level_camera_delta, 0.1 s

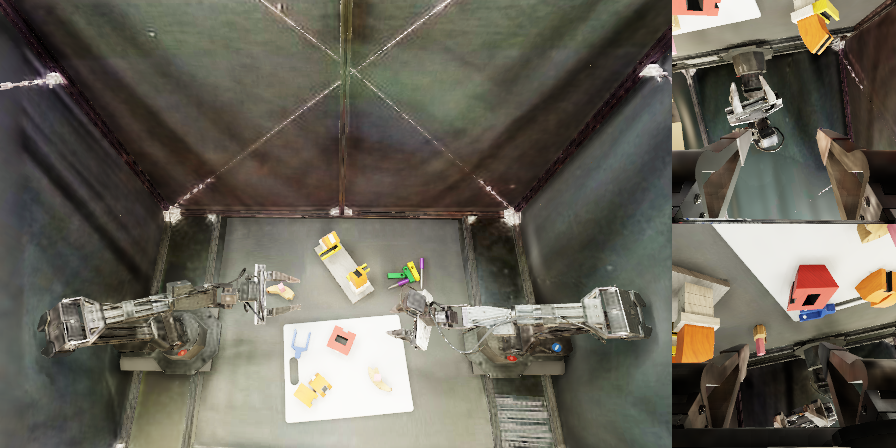R 151 1088 234, -77 63 9, -24 -16 -96, 57. L -106 1022 295, 99 16 7, -4 -17 98, 57. Camera 1247, 0 90 44, 100 0 0

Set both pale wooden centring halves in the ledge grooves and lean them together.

R490494478498494481500 L476516525516508508500
